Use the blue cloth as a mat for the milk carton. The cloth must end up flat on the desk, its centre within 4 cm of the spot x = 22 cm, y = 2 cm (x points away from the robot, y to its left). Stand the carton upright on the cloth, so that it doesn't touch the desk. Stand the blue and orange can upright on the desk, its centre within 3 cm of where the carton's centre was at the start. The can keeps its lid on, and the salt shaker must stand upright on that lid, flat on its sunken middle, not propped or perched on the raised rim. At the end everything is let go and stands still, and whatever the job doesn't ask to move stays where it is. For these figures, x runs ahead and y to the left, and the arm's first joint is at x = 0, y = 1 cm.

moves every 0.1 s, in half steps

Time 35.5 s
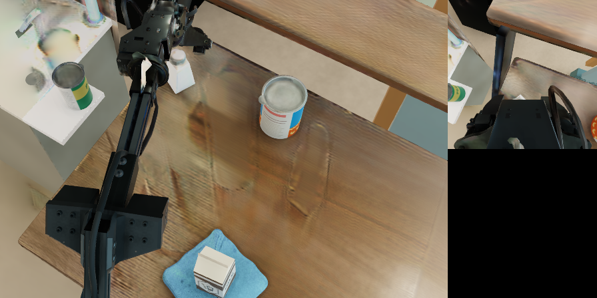C563 R485670377509586551402499518044

R492498502
R494498502
R494498502
R494498500
R494496500
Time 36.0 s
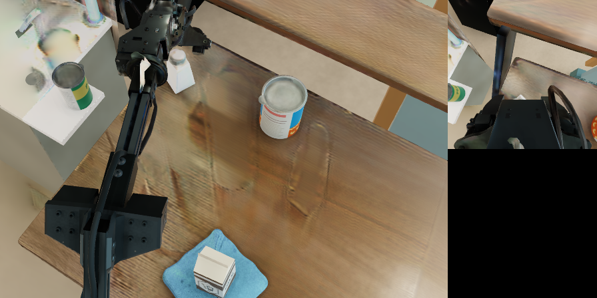C563 R484670377509586551402500518044

R494498502
hold
hold
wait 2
R500512498
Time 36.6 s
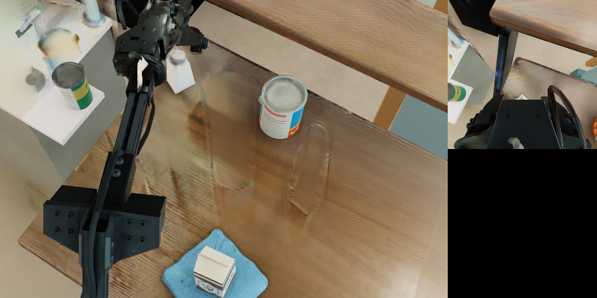C563 R484670377510585551402500518044

R498526494
R498532494
R498528496
R498518498
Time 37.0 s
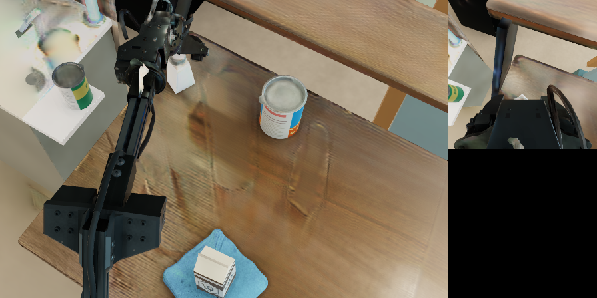C563 R484675377510585552402500518044

R498520496
R500512498
R500510498
R500508500498500500460
